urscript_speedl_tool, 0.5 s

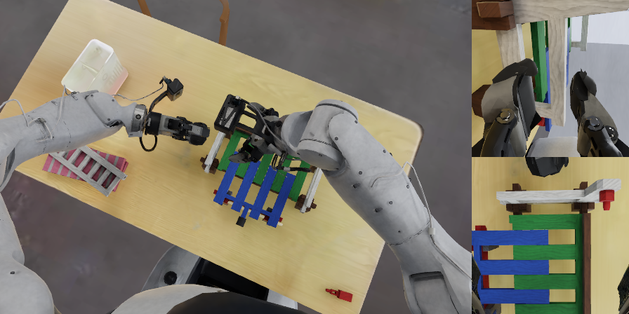R 11 711 225, -59 77 25, 40 0 92, 119. L -81 806 258, 96 25 -12, 24 -96 -12, 26. Camera 920, 0 97 24, 100 0 0

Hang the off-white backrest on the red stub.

speedl(in_tool([0.000, 0.000, 0.000, 0.00, 0.00, 0.00]), a=5) # right
rq_move(0) # right
speedl(in_tool([0.000, 0.001, -0.008, 0.00, 0.00, 0.00]), a=5) # left
rq_move(199) # left
